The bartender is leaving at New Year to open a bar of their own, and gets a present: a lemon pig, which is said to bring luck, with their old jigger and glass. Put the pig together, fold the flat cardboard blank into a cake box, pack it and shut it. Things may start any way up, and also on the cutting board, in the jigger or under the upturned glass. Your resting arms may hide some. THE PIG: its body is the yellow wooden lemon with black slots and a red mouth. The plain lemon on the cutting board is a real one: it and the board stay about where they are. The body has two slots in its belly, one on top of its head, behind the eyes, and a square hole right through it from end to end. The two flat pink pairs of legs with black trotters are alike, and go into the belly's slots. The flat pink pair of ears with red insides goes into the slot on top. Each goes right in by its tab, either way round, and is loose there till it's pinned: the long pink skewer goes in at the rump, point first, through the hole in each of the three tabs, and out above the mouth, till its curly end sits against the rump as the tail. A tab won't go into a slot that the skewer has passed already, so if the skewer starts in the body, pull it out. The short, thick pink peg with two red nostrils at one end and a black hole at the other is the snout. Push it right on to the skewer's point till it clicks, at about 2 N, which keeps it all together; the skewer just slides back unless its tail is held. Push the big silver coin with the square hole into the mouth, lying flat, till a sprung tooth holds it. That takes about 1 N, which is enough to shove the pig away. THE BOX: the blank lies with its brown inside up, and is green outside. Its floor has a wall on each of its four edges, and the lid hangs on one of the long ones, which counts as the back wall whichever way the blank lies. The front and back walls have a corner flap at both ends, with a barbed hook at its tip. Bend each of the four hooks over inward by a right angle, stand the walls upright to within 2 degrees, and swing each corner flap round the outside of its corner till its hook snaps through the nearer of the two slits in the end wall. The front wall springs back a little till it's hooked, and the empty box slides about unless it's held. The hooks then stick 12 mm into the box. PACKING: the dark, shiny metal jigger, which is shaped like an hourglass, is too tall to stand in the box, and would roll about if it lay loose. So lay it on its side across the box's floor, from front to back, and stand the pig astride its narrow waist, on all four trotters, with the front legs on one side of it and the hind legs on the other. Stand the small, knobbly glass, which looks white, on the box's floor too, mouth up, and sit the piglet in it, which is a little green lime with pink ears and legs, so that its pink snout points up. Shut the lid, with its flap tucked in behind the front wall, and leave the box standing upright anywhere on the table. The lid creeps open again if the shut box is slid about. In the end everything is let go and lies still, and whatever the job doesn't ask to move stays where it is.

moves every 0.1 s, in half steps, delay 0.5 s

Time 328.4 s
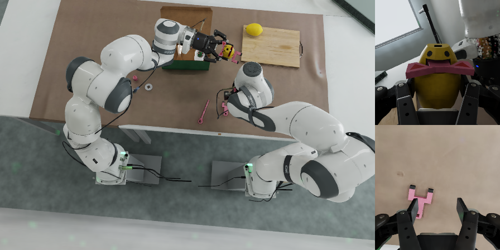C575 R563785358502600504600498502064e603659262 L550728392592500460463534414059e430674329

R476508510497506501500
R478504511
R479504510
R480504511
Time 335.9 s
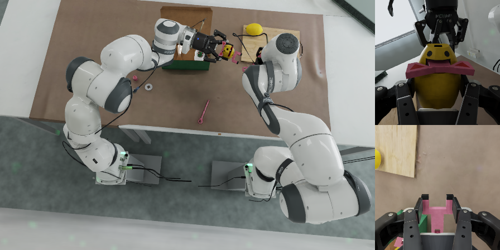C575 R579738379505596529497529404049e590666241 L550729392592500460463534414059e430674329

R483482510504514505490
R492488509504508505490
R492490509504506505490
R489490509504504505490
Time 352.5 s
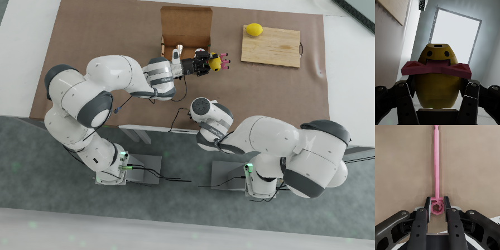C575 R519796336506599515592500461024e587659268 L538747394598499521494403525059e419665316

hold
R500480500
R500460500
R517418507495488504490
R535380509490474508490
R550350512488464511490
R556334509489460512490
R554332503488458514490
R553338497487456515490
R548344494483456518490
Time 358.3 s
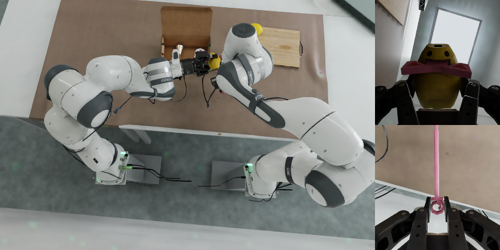C575 R540737352498599490598504518024e605660258 L538747394598499521494403524059e419665316

hold
hold
hold
R498502506
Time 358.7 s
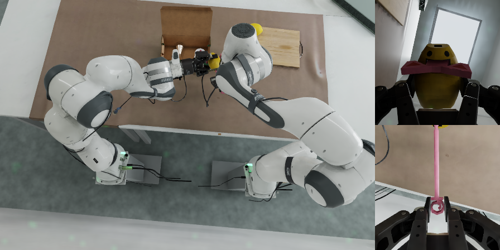C575 R540737353498600491598504518024e605660258 L538747394598499521494403524059e419665316

R497504515
R497506522
R494508527
R494508534
R493508542 L504498498
R493510549 L505498496
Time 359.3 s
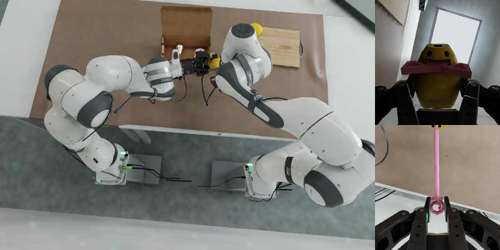C575 R540737353498600491598504517024e604660258 L538747394598499521494403524059e419665316

R493510549 L504498498
R493508549
R493508549
R493508549
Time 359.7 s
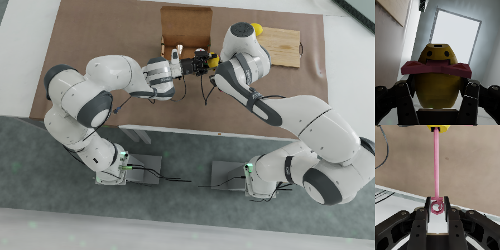C575 R539738356497600492598504517024e603659260 L537747395598499521494403524059e419665316

R493508549
R493508549496494499490
R494508547496494499490
R493508549497494501490
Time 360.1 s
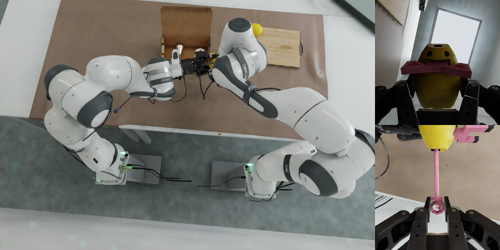C575 R538740362498600492599504516024e601658265 L538747394598499521494403524059e419665316

R493510546497494501490
R494506537497494501490
R496506534
R497506529
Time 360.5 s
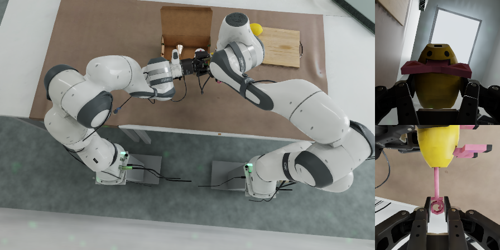C575 R537741368498600492599503515024e599658271 L538747394598499521494403524059e419665316

R497506529
R497506529
R497506529
R497506529
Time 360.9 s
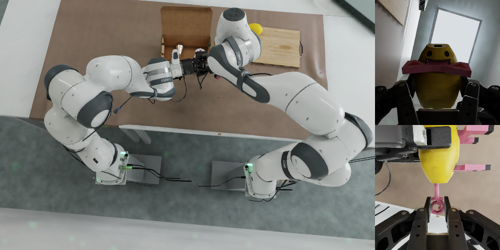C575 R536742373498600492599503516024e597658276 L538747394598499521494403524059e419665316

R499504523
R499504519
R501502513
R500502510
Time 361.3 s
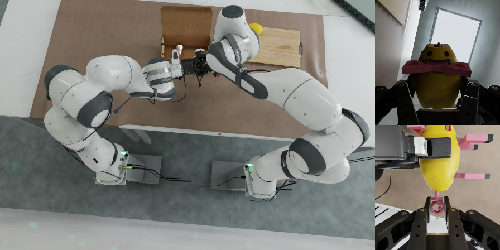C575 R535743375499600491599503516024e596658279 L538747394598499521494403524059e419665316

R502502508
R502502508
R501502506
R499504504
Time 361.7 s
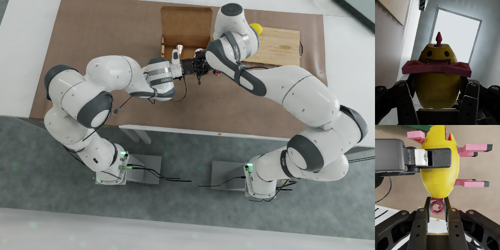C575 R535743378499600491599503515024e595658281 L538747394598499521494403524059e419665316

R501504503 L503500495
L505500493
L505500493
L505498493
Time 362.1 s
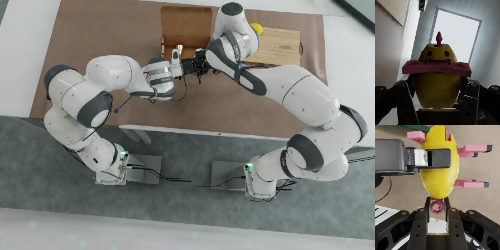C575 R535743378498600491599503517024e595658281 L538746395598499521494403524059e419665316

L505498493
L505498493
L503498495
L503498495
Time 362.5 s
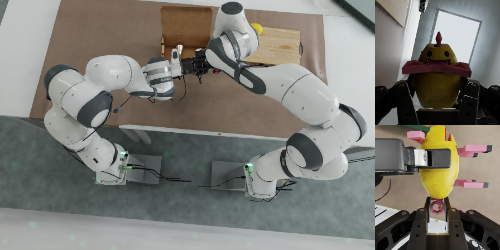C575 R535743379498600491598503518024e595658282 L537747395598499521494403524059e419665316

L502498497
R499502502502502501515 L502498497
R498502503502502501515 L502498497
R498502503502502501515
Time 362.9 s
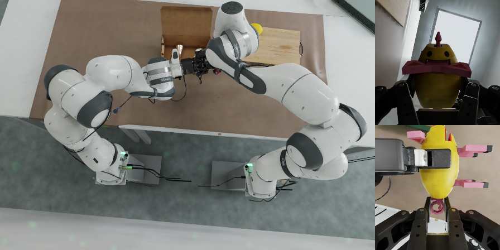C575 R535743379499600490598503518024e595658282 L537747395598499521494403524059e419665316

R498502503502502501508
R494498501 L493508503
R491494499 L492510504
R492492497 L492510504
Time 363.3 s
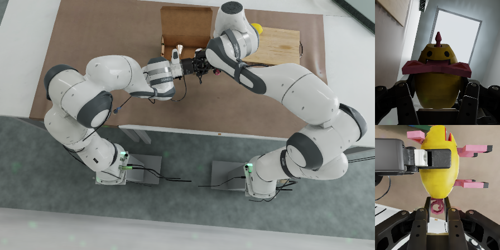C575 R535743378499599490598503518028e595658282 L538746395598499521494403525059e419665316

R492492497 L492510504
R492492497 L492510504
R493492495 L493510503
R495494494 L494510501
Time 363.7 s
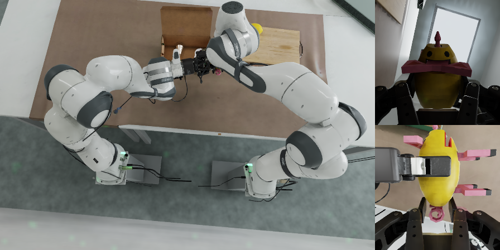C575 R536744379499599489598503518039e595658283 L539745394598498520493403525059e419665316

R501478467 L496510499
R508464442 L497508498
R517452422 L499506497
R509484412507490505500
R500522411513478506500
